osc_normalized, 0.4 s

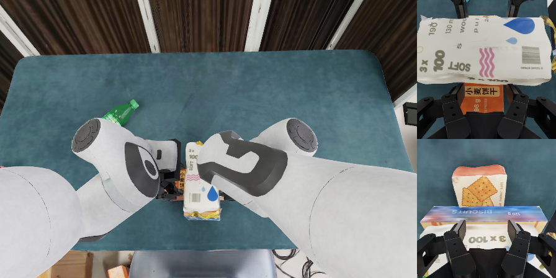R 351 -45 108, 2 40 -92, -100 1 -2, 60. L 351 72 113, 3 -40 -92, -100 -2 -2, 60. Camera 128 -20 857, 42 2 -91, 1 -100 -2

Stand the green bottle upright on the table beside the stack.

[0.002, -0.124, 0.147, -0.002, 0.009, 0.001, -0.42, 0.009, 0.148, 0.223, 0.002, -0.004, -0.001, -0.47]
